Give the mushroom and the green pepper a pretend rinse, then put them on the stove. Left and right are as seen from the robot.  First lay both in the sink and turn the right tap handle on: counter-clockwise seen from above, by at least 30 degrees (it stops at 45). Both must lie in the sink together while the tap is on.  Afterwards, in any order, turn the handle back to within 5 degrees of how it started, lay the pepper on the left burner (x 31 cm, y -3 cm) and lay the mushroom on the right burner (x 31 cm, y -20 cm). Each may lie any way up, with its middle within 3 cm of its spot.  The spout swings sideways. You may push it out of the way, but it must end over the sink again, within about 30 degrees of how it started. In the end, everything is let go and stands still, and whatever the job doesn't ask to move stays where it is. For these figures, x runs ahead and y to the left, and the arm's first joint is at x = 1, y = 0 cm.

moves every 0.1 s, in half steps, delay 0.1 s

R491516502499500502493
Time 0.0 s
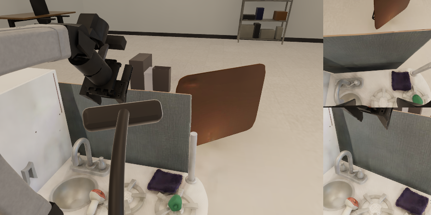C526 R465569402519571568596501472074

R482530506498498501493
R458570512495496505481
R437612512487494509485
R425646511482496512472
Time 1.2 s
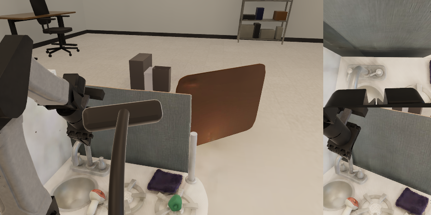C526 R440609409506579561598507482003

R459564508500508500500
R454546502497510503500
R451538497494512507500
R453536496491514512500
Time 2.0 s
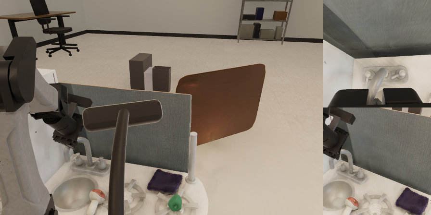C526 R424617416503578563596516476000

R463526515489518518500
R471530507488514513500
R479532501487510511500
R487532488486506507500
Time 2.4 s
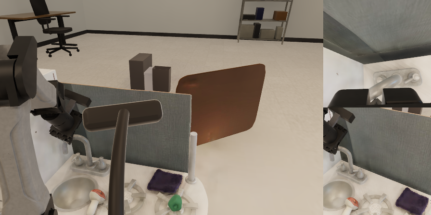C526 R419616422501577564592524470000

R490532483487504503500
R493532481487502501500
R493532481487502501500
R493532481487500501500
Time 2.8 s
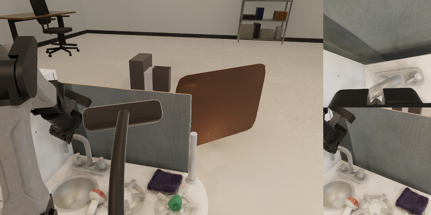C526 R418616422500577563591525468000

R494532482487500501500
R496528482488500499500
R498520485490500499500
R501510490494500500500
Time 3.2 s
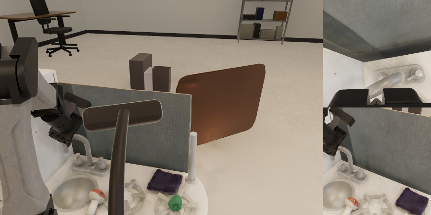C526 R417619421501580561591524467000

R499504496
hold
hold
hold
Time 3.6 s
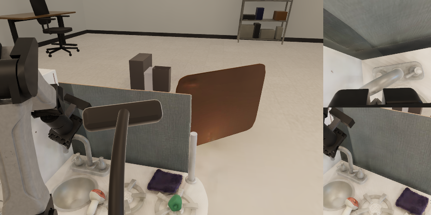C526 R417620420501581559591524466000

R509498490
R517498482
R540498451495494495514
R556498420490488491509
R578502392485478479528
R588504380479468472514
R588520372477458463532
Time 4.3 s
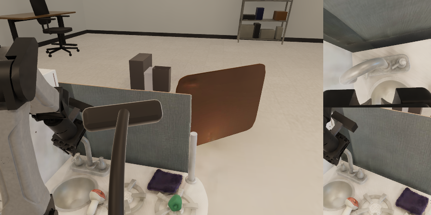C526 R425620410502584554593518468024

R590534364472452457517
R590544363475450454528
R589548368477450453515
R572536399486458461516
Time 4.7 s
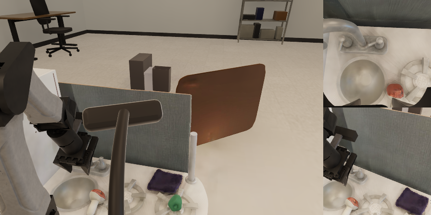C526 R437625390507590544599499486063

R559524433492466467500
R541508471500478477500
R529498491505486483500
R522494502507492487500
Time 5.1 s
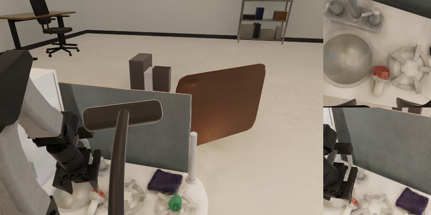C526 R443630379510592538599488501073

R520494501509496490500
R518494503508498492500
R518494503508498492500
R514496502506498493500
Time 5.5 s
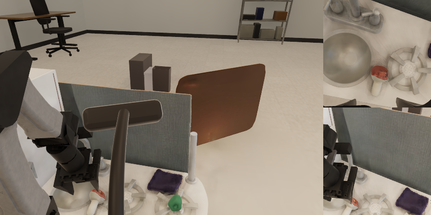C526 R444630379512591539599486504073

R510498503505500495500
R505500503
hold
hold
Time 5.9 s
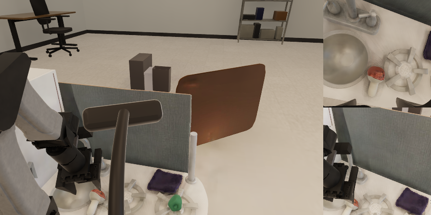C526 R445630379514590541598483504073

hold
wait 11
R499508504
R499516512496502501500
R501534529494502500495
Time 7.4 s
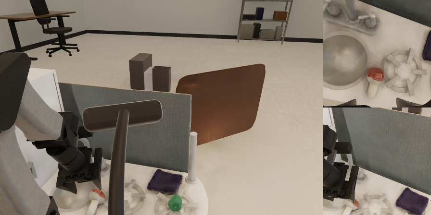C526 R445630379514590542598483504073

R502550546491504502495
R503550559
R502542569508504502500
R501536560514502504500
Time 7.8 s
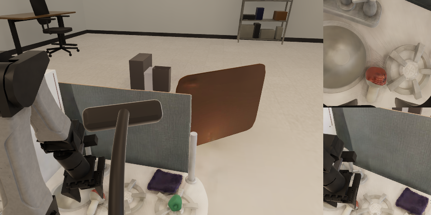C526 R447638379515594532598482504068

R501536550512500503500
R501528544512500503500
R498524539512498503500
R497516534510498503500
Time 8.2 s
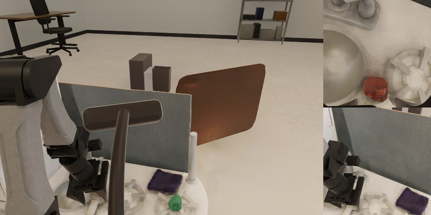C526 R448645383516593533598482502068

R497512528508498502500
R497510526508498502500
R496510524508498502500
R495510526507498504495
R495510526507498504495
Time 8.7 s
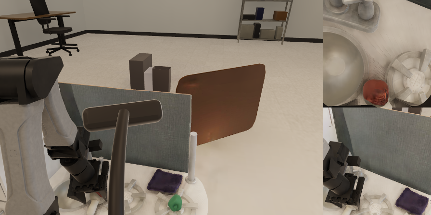C526 R448646384517593534598482501066

R495510526507496504490
R489512524507496506490
R489512524507496506490
R479512523506494510490
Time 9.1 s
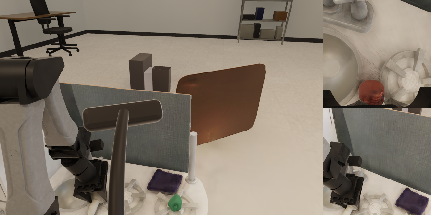C526 R450646384520592534598478500047

R479512523506494510490
R477512523505494512490
R475514522507494514492
R475514522505494514495
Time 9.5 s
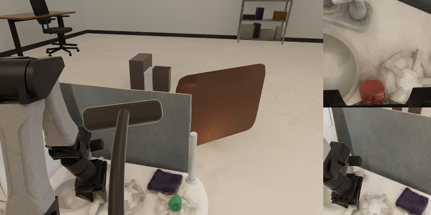C526 R451646384521592534597477500036

R475514522505496514494
R500500500500500500500
R500500500
hold
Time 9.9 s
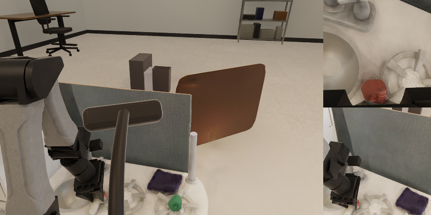C526 R450645384520592534598478502028

hold
R499496498
R497490495
R494474492498494501516
R490458489497490503516
R486442490490474506529
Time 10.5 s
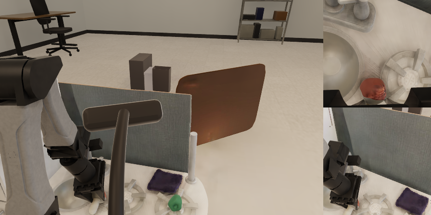C526 R450644384520592535598478502041

R483434487483460508519
R481446487479458509519
R484456492481462507505
R486476490484472506500
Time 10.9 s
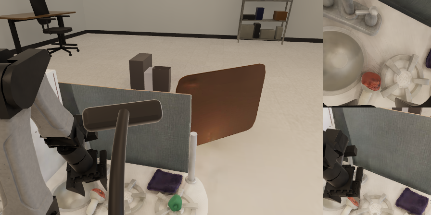C526 R449635383513593535597480515071

R489488487486482505500
R491490494491488504500
R493488502495492505500
R494488509499494504500
